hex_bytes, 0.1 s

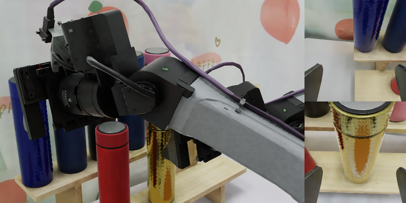R 61 396 766, -65 20 73, 75 -1 66, 85. L -158 260 606, -63 25 74, 76 -1 65, 84. Camera 631, 0 36 93, 100 0 0

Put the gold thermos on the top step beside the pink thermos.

81B8018838037D7803020800800800800800800093
